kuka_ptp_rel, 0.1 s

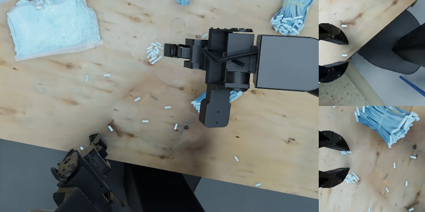R joints -33 -26 81 -87 63 -20 60, 248 -1 18, 0 15 -99, 3 99 15, 44. L joints 4 59 -82 -118 -73 29 -56, 28 208 12, -1 2 -100, -60 80 2, 44. Camera 297 199 850, -20 -18 -96, 3 -98 18

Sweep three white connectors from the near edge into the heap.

R: PTP_REL {A1 -0.38, A2 2.27, A3 0.40, A4 1.79, A5 -0.02, A6 -0.17, A7 0.72}
R: GRIP(43.0)
L: GRIP(43.4)
